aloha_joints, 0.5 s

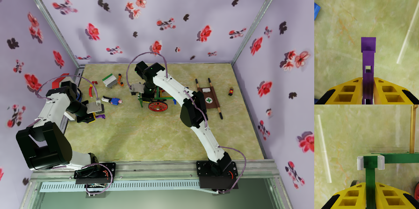R joints 42 142 139 -78 -10 -46, 370 54 102, 1 24 -97, 100 -3 0, 10. L joints 14 84 62 -66 15 89, 250 328 113, 8 -24 -97, -96 -27 -1, 12. Camera -106 -5 847, 50 -1 -86, -1 -100 0
[0.237, 1.469, 1.074, -1.152, 0.260, 1.556, 0.13, 0.741, 2.475, 2.435, -1.362, -0.177, -0.808, 0.11]

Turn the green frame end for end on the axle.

[0.237, 1.469, 1.074, -1.152, 0.260, 1.556, 0.00, 0.748, 2.477, 2.438, -1.355, -0.191, -0.855, 0.00]
